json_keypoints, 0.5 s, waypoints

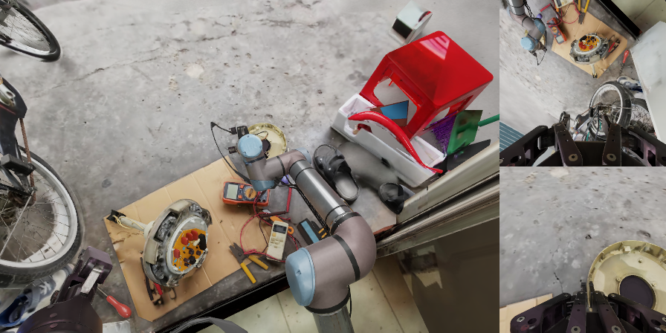R 892 -77 42, 47 -1 -88, -1 -100 1, 6. L 393 270 719, 62 26 -74, -64 72 -27, 57. Camera 302 50 1138, 41 -11 -91, -26 -97 0
{"right": {"points": [835.0, -75.8, 147.6, 891.8, -63.7, 41.8, 891.6, -90.1, 42.0]}, "left": {"points": [319.6, 237.8, 807.8, 368.8, 297.1, 708.1, 418.0, 242.1, 729.2]}}

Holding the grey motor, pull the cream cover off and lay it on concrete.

{"right": {"points": [837.6, -68.4, 145.9, 893.9, -59.1, 39.8, 893.7, -79.3, 39.9]}, "left": {"points": [319.9, 237.5, 808.2, 369.1, 296.8, 708.5, 418.4, 241.7, 729.6]}}
